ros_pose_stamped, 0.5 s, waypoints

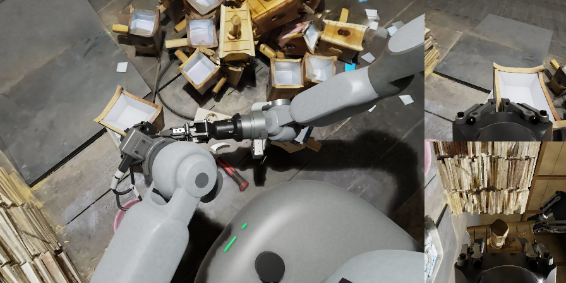R 478 -53 251, 65 76 3, -3 -1 100, 54. L 533 10 311, 67 8 -74, 22 -97 10, 9. Camera 262 9 1012, 15 -17 -97, -74 -68 0
right_pose: {position: {x: 0.4778, y: -0.0534, z: 0.2514}, orientation: {x: 0.237, y: 0.656, z: 0.670, w: 0.254}}
right_gripper: {position: 0.0543}
left_pose: {position: {x: 0.5329, y: 0.0104, z: 0.3105}, orientation: {x: 0.925, y: 0.122, z: 0.359, w: 0.005}}
left_gripper: {position: 0.0088}

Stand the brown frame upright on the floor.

right_pose: {position: {x: 0.4786, y: -0.1275, z: 0.2621}, orientation: {x: 0.236, y: 0.658, z: 0.667, w: 0.258}}
right_gripper: {position: 0.0548}
left_pose: {position: {x: 0.5186, y: 0.0120, z: 0.3021}, orientation: {x: 0.928, y: 0.101, z: 0.359, w: 0.014}}
left_gripper: {position: 0.0000}
